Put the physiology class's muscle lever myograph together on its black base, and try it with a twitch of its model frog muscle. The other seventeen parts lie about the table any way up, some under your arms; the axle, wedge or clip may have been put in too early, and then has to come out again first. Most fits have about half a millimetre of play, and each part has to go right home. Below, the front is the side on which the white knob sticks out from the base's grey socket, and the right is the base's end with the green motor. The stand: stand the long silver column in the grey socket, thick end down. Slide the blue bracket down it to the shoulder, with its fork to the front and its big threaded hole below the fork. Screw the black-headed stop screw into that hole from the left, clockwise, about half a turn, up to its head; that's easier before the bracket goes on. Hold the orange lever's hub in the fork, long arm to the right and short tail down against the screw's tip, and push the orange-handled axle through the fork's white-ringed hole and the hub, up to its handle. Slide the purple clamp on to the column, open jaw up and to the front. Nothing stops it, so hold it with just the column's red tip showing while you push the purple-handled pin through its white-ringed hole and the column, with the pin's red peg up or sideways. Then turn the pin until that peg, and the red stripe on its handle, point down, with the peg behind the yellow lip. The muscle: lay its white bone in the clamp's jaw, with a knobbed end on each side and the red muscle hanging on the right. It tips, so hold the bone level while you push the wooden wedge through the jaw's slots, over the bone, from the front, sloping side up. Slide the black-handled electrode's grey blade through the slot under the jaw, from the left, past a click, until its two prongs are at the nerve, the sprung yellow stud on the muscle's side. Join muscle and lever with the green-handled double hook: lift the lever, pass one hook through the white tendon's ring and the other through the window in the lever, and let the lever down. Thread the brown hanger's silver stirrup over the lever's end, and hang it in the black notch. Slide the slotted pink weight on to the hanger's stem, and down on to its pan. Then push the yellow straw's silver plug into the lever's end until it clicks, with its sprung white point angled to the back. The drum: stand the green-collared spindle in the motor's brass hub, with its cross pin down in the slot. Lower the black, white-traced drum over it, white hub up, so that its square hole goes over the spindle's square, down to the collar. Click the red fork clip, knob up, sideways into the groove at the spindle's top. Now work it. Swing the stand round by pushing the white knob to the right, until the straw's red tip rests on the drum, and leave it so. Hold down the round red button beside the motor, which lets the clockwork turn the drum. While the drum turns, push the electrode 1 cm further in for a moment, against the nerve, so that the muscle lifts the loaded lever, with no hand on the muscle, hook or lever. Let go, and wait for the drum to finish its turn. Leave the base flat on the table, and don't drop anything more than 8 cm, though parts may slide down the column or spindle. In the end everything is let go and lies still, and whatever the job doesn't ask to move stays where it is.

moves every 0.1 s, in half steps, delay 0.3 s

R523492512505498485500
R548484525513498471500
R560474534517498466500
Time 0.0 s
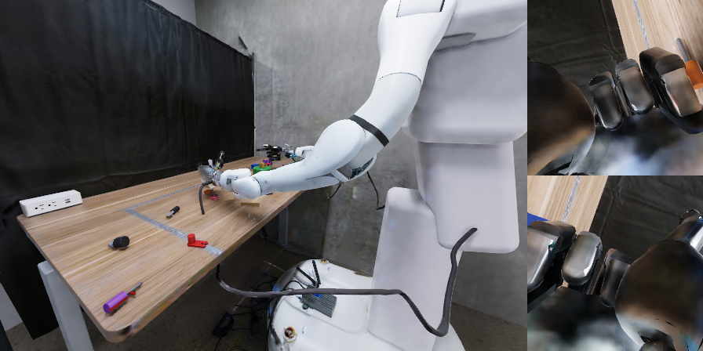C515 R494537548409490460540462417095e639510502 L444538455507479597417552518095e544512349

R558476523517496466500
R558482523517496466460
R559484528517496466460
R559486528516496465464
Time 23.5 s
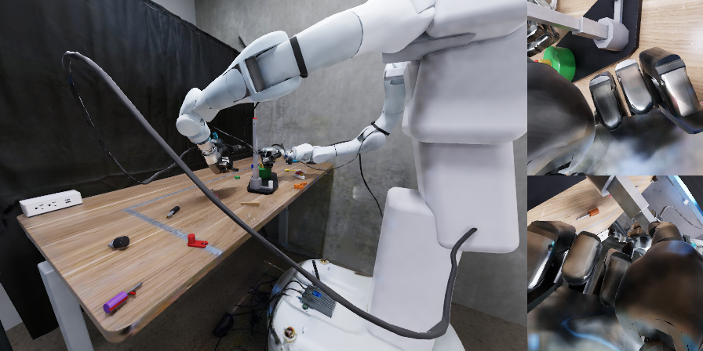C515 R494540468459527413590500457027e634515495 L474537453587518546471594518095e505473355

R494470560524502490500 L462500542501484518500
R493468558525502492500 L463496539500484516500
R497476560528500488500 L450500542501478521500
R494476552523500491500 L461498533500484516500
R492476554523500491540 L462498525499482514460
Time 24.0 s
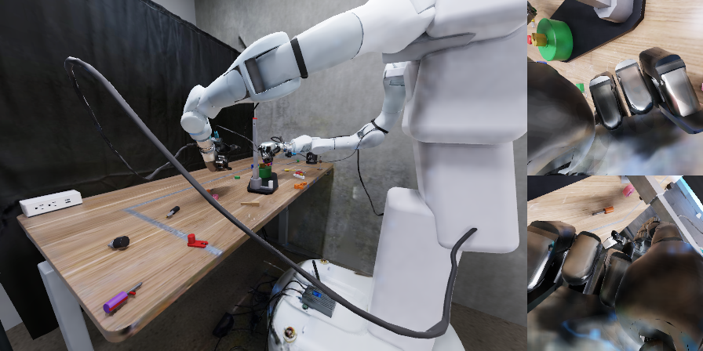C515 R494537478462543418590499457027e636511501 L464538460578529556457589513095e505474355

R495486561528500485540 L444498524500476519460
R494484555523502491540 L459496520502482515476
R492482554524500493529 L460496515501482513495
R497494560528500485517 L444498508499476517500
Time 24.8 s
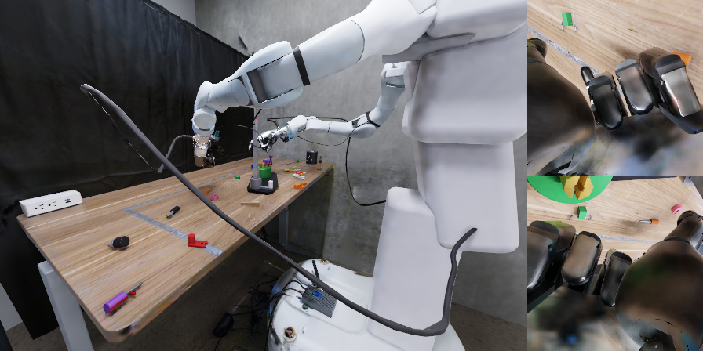C515 R492532501470574439590499456090e632501514 L444537467549546574435576496047e507477356

R493496551523500491500 L461500486499482510500
R496510563528500485500 L446500476497474514500
R495504550522500489500 L458500481497480511500
R493504551522502489500 L465502477496480509500
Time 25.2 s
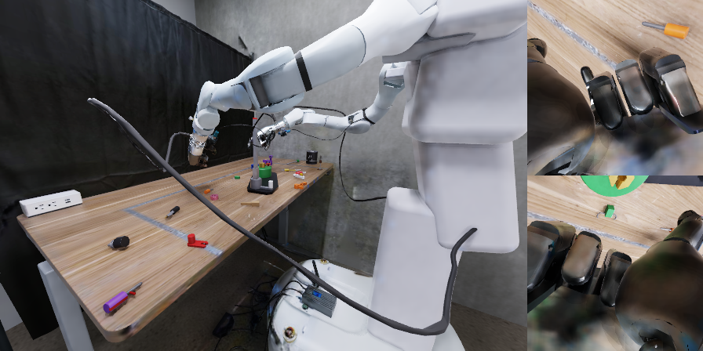C515 R492533511478585452590499456090e628496519 L434537465532551580430569484047e508479356

R497514558527500486500 L454504462496474512500
R496508551522500489500 L462504464496478509500
R495510550522500489500 L467506461495480508500
R496518556525500487500 L463506454495478510500
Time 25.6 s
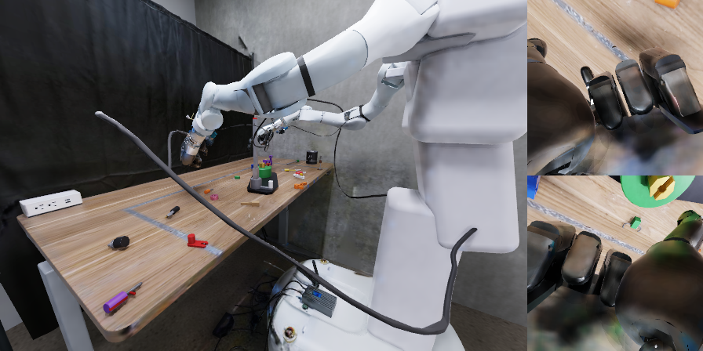C515 R491535522486594468589499455090e623491522 L423537459513556582427561469047e510482356

R496516551523500488500 L465508453496478509500
R494518548522500489500 L472510449495478508500
R495522550523500488500 L472512442492476507500
R496524551523500488500 L471510440492478507500
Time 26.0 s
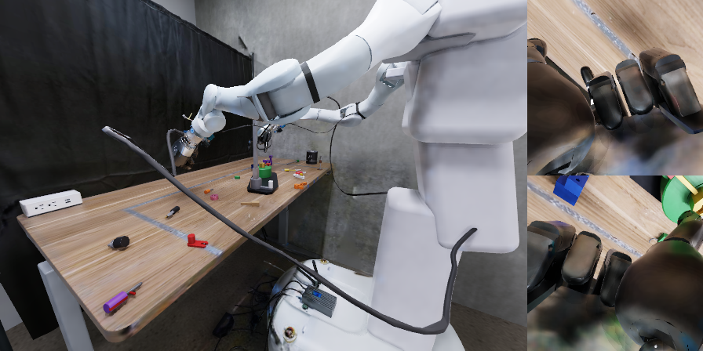C515 R490537533493598483589499455090e618487524 L416538450496559580429555456047e512485355

R496524551523500488500 L476512440494478506500
R498526550522500487500 L480514435492478507500
R498528550522500487500 L482516431492478507500
R498518532514500492500 L490512460495486503500
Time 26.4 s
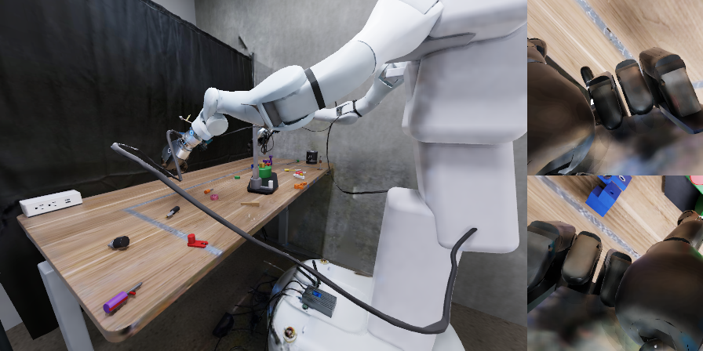C515 R489542544500600500589500454090e613484524 L409539438480563575434548442047e514488354

R498520532515500493500 L493512457495486503500
R495526543520498490500 L491514442493482504500
R495532550523500488500 L490518425491478505500
R496522533514500492500 L496514454497486502500
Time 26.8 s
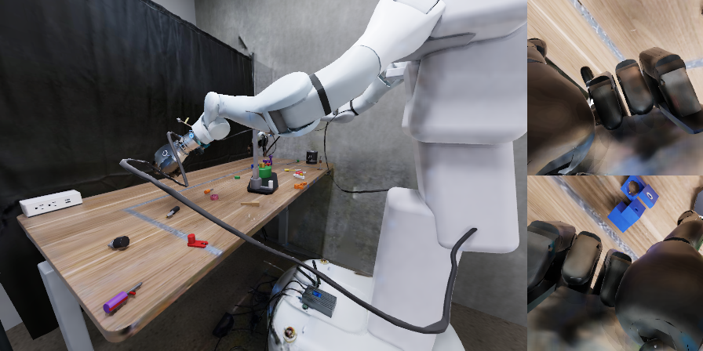C515 R489546552507599512589499454090e608483524 L406541428469565569440543433047e517491353

R498510513 L500514453496486500500
L499514440492482502500
L501518427490480503500
L502514452494488501500
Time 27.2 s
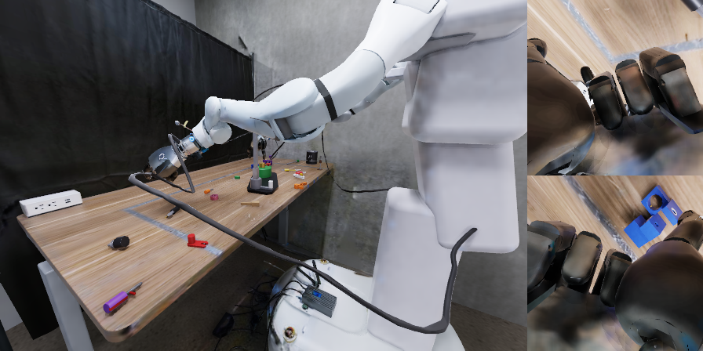C515 R489551559513597522589499454091e604482523 L405544416459567562447537424047e519494352

L504514453494488501500e521524508
L505514439492484502500e528530511
L510524427491480501500
L505514446494486501500
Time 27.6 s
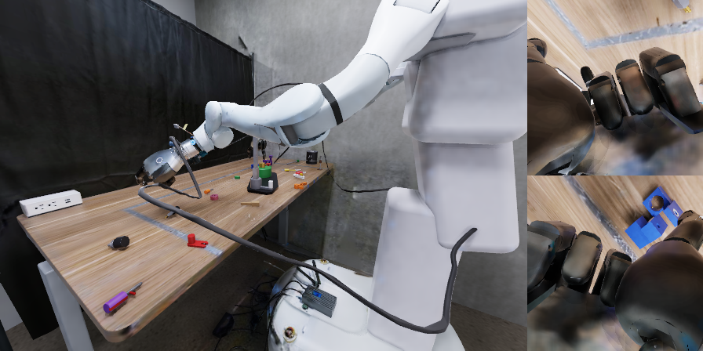C515 R488550559513597522589499454091e603481523 L404545404450569552455531416047e522497352

L507514449494486501500
L511516437489484502500e528526511
L514520426489482502500e533530515
L513518452496488498500
